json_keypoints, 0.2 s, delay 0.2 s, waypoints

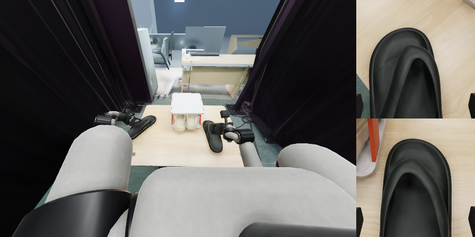R 491 -202 128, 76 6 -64, 8 -100 0, 88. L 564 360 136, 58 -51 -64, -66 -75 0, 87. Base. Camera 63 59 640, 70 1 -72, 1 -100 0
{"right": {"points": [399.0, -209.2, 204.7, 486.3, -148.4, 127.4, 494.8, -256.0, 127.6]}, "left": {"points": [494.2, 421.5, 212.0, 528.3, 320.4, 135.5, 599.1, 400.1, 135.9]}, "base": [0.0, 0.0, 0.000]}

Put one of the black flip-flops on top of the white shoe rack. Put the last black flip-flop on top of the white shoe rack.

{"right": {"points": [428.5, -210.3, 164.0, 515.9, -147.3, 87.9, 525.2, -256.6, 87.2]}, "left": {"points": [518.8, 390.0, 167.8, 553.5, 289.1, 90.5, 624.3, 371.6, 90.9]}, "base": [-0.2, 0.0, 0.000]}
